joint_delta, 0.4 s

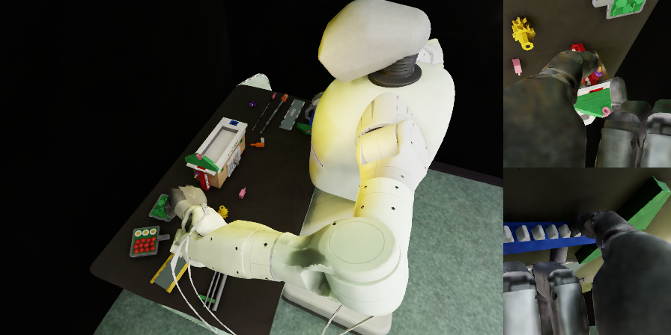R joints -53 -51 110 101 -118 -11 22, 212 -398 11, 13 48 -87, -97 23 -1, 20, tips -30 -83 197, -27 -108 198, -15 -76 100, 4 -80 92, 22 -87 79. L joints 145 -81 -72 94 -123 -33 22, 462 366 210, 46 -16 -87, 65 -60 46, 24, tips -33 88 194, -31 118 193, -12 79 98, 5 80 91, 24 86 80. Camera 148 690 863, 22 -61 -76, -94 -34 0

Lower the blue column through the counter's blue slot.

R484503518514502507499488t500500500l500500500 L500500500500500500500501i500500500m500500500r500500500
